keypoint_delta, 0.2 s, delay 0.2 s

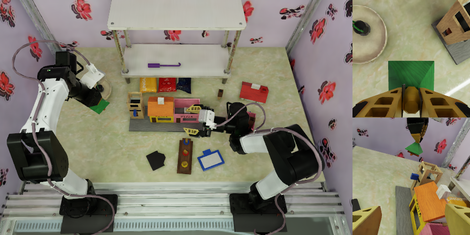R 46 789 434, -97 9 20, 16 -36 92, 60. L -301 771 518, 20 92 34, 83 3 -55, 15. Camera 952, 0 87 49, 100 0 0

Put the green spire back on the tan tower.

R500500500501498504499502495 L582440525496502492523503480
